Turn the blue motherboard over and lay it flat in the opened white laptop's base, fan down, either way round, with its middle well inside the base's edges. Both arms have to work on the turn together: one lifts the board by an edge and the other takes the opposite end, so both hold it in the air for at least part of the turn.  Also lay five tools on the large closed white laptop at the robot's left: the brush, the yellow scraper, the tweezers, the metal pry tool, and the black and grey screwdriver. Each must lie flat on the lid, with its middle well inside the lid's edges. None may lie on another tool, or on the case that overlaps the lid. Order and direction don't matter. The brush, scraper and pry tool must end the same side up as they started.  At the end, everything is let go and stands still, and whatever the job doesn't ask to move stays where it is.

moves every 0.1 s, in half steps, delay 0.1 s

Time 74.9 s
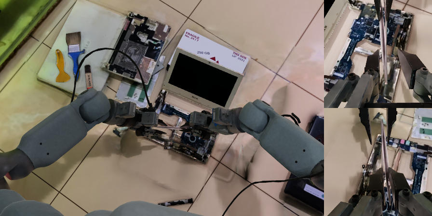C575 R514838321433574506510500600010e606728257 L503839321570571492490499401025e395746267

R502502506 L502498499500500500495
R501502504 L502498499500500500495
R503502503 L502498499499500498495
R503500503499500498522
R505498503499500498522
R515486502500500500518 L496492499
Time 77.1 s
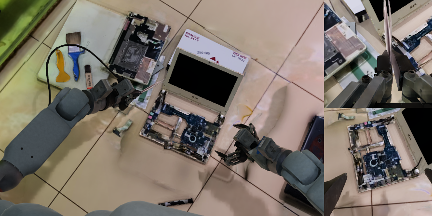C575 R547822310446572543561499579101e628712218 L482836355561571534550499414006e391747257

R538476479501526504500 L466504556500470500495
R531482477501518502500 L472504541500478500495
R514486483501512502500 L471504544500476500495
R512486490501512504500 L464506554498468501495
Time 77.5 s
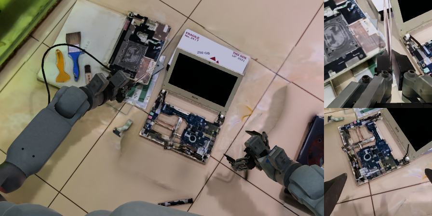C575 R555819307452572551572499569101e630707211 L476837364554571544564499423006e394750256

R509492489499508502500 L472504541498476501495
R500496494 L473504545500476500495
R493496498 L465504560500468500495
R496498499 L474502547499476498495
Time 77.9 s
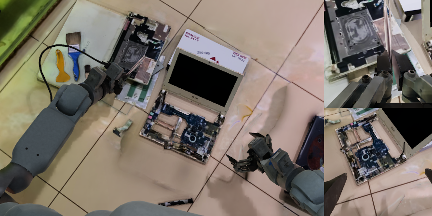C575 R557818306454571553575500566101e631705209 L471838371546572552576499435006e398753255

R496498499 L472502548502476499495
L463506559500468500495
L475504543499476498495
L472502548500476500495
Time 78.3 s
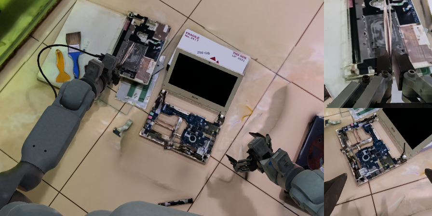C575 R556817306454571553575500566101e631705209 L464840381535572560587498451006e405757256

L462508557500468500495
L478504546500476500495
L471508544500476500495
L462512555500470500495e539506535
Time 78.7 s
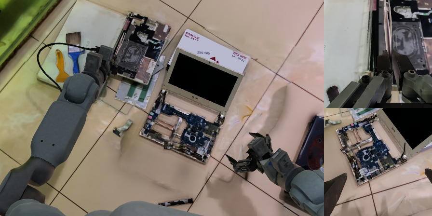C575 R556817306454571553575500566101e631705209 L459841390524572565594498467006e412759259

L473508545500476500495e528500532
L471512546500476500495
L471520550500472500495
L476516540500476500495
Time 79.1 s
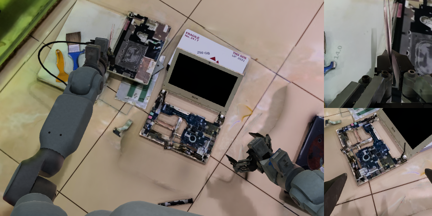C575 R556817306454571553575500566101e631705209 L452844400510572568599499487006e420760265

L478516533500480500495
L479520529499480498495
L483518528498482499495
L484514523498486501495
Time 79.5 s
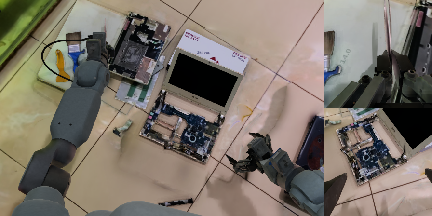C575 R556817306454571553575500566101e631705209 L448847407500572569600498501006e428760271

L487510520500488500495
L493508510500492500495
L495510506500494500495e501492516
L496510507500492500495e501490518
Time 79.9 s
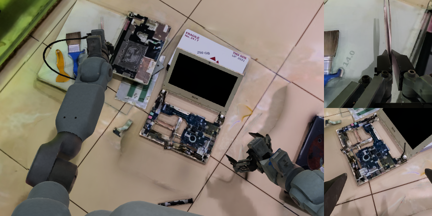C575 R556817306454571553575500566101e631705209 L446849409496573569600499508006e432759275

L492512509501494502495
L494512508500494500495
L499514504498494501495
L501506504
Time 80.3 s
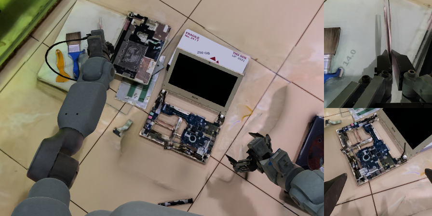C575 R556817306454571553575500566101e631705209 L444852410492573568599499513006e433758279

L501498504
L499496502
L499496502
L501496502
L501498502
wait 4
L493518504502498499495
L483540507
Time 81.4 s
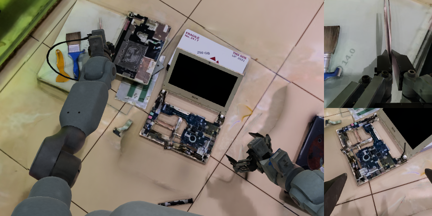C575 R556817306454571553575500566101e631705209 L445853411491572568599498514006e435757280

L485542500
L490530495
L501512498
L502506499
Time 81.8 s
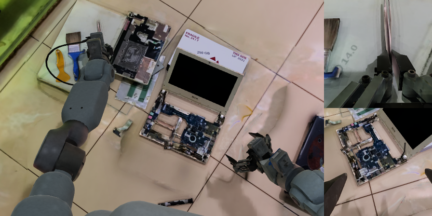C575 R556817306454571553575500566101e631705209 L442859411491572568599498515006e437755284

L502500501502500499515
L502496501502500499515
L502488501500500500513
L500480500
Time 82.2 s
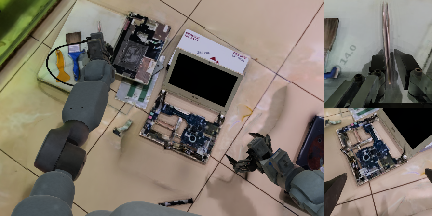C575 R556817306454571553575500566101e631705209 L443859412491572569599498515018e437755284

L507460481498510501500e446518455
L517448458497518503500e422524431
L528454444499524504500
L544464442499524502500
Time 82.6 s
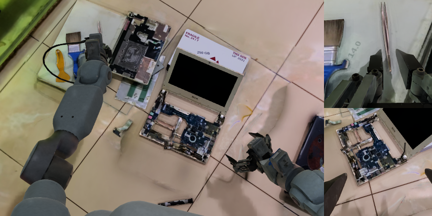C575 R556817306454571553575500566101e631705209 L444853406494574567600500508020e428758276

L538472435497522503500
L524480460499514502500
L524484460501514502517
L528486444499518502517
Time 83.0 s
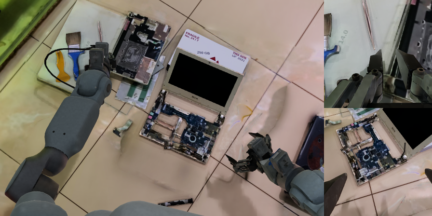C575 R556817306454571553575500566101e631705209 L450848396502575566600502495022e419760265

L531488429495522504512
L525490455496514501500
L524488460499514502500
L527490442497518503500e451482481
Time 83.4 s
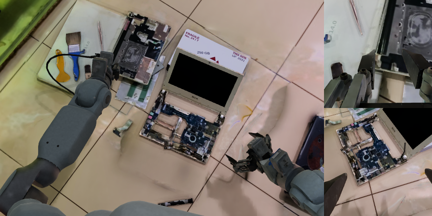C575 R556817306454571553575500566101e631705209 L455846385508576564599503484036e412760259

L533492426495522504500e441478477
L522492454499514502500
L527494455499514502500
L527494442497518503500
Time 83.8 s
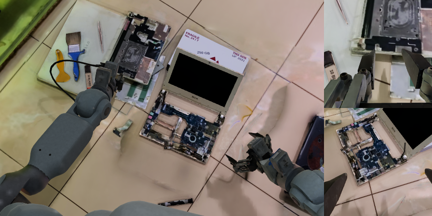C575 R556817306454571553575500566101e631705209 L460845375513578561596505473036e404757255

L533494428495522504500e451474489
L522494452497514503500e461476501
L522494454499514502500
L529494442497518503500
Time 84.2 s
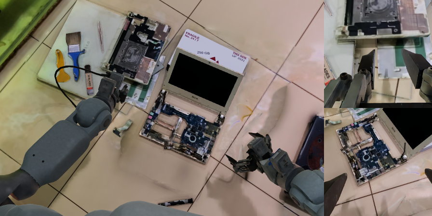C575 R556817306454571553575500566101e631705209 L464844364518580558593506463036e398753253

L535496426495522504500
L524496452496514501500e471476506
L522496452498514501500e468474511
L526492445499518504500
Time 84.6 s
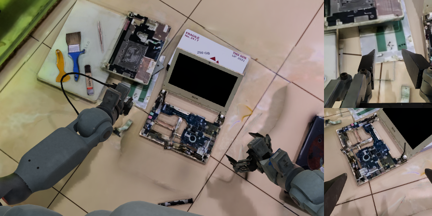C575 R556817306454571553575500566101e631705209 L469843353523581553588506453036e392750252

L536494429495522504500
L523498450496514501500
L520498453499514502500e479478514
L526498438497518503500e476474519
